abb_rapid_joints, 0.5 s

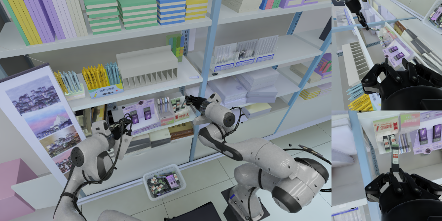R joints -7 -48 31 -156 15 181 23, 476 -178 227, 94 10 -33, -2 97 23, 29. L joints -41 -68 24 -157 -3 151 -46, 388 217 237, 62 -64 -45, -11 50 -86, 56. Camera -306 287 1011, 66 -27 -70, -38 -93 0
T_ROB_R: MoveAbsJ [-7.4,-48.4,31.0,-155.8,14.6,180.7,22.5], vmax, fine, tool0;
T_ROB_R: g_MoveTo 28.6;
T_ROB_L: MoveAbsJ [-41.5,-68.2,24.3,-157.4,-3.3,151.4,-46.2], vmax, fine, tool0;
T_ROB_L: g_MoveTo 56.4;

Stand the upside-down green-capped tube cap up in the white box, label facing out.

T_ROB_R: MoveAbsJ [3.2,-45.6,25.1,-155.7,27.0,180.2,34.1], vmax, fine, tool0;
T_ROB_R: g_MoveTo 0.0;
T_ROB_L: MoveAbsJ [-38.2,-59.6,12.1,-155.6,-7.7,156.8,-62.8], vmax, fine, tool0;
T_ROB_L: g_MoveTo 56.6;
